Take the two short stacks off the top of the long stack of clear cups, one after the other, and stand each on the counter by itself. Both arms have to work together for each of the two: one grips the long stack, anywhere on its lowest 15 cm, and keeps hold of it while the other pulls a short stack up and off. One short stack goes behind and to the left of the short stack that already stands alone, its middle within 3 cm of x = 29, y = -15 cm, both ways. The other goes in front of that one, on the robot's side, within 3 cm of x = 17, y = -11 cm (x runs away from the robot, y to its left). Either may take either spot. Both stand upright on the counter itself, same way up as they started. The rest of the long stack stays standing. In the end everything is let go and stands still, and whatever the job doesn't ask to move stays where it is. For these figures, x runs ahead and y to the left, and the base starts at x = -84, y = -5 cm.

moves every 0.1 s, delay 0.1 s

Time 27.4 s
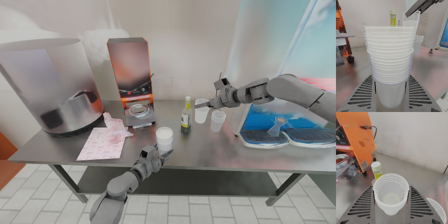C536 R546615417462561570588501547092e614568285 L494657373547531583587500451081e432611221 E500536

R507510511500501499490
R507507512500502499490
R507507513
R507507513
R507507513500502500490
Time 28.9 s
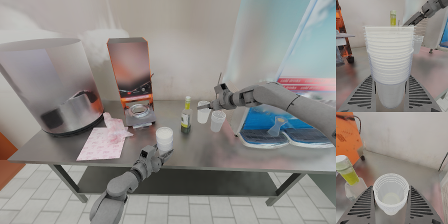C536 R555628433467562571591501542092e604571293 L494657373547531583587500451081e432611221 E500536

R505510512500502499490
R505509512
R504508512
R504509511501501500490
R504509511
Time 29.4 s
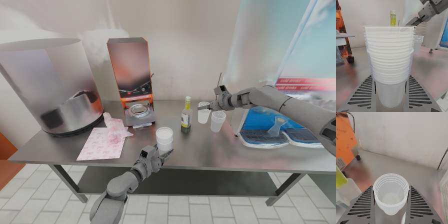C536 R557633439468562572592501539092e599572296 L494657373547531583587500451081e432611221 E500536

R503507506
R503506505500501499490
R503507507
R503508508
R502507507500501499490
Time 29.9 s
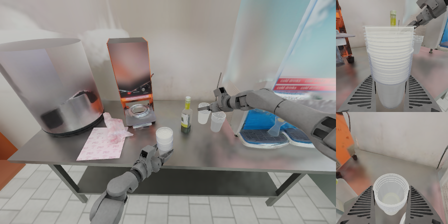C536 R558637441469562572592501538092e596573297 L494657373547531583587500451081e432611221 E500536

R502504505
R502504504
R503505505
R502505504
R501505504501501499490
